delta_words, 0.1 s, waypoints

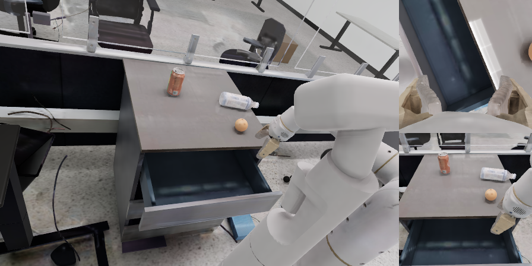R 442 637 749, -29 95 8, 8 -6 99, 95. Camera 700, 19 64 75, 96 -29 0

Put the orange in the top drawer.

R left 1 up 1 away 9 tipaway 0 open 4
